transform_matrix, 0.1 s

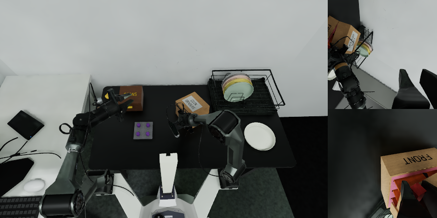R 315 -134 103, 38 -18 -91, 86 43 28, 18. L 284 146 424, 67 -69 -27, 50 15 85, 23. Camera -167 10 1078, 51 -2 -86, -5 -100 -1
right matrix: -0.342 0.859 0.381 0.315 0.885 0.431 -0.176 -0.134 -0.315 0.277 -0.908 0.103; gripper: 0.018
left matrix: 0.549 0.499 0.671 0.284 0.708 0.149 -0.690 0.146 -0.444 0.854 -0.271 0.424; gripper: 0.023

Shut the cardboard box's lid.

right matrix: -0.356 0.861 0.364 0.309 0.877 0.443 -0.189 -0.135 -0.323 0.252 -0.912 0.089; gripper: 0.015
left matrix: 0.549 0.498 0.671 0.284 0.708 0.149 -0.691 0.146 -0.444 0.854 -0.271 0.424; gripper: 0.024
